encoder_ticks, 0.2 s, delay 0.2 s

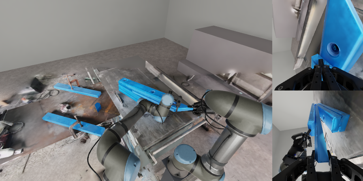R joints -153 -107 -108 -127 152 -65, 255 -649 214, 60 78 -17, -22 -4 -97, 35. L joints -152 -149 -38 -35 100 82, 404 -561 235, 48 -57 -67, -44 51 -74, 0. Camera -154 29 993, 67 -33 -66, -44 -90 0
304,834,819,607,3779,1312,35,322,351,1621,1646,3190,2978,0

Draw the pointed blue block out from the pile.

296,825,823,595,3771,1296,4,321,349,1616,1650,3191,2977,0
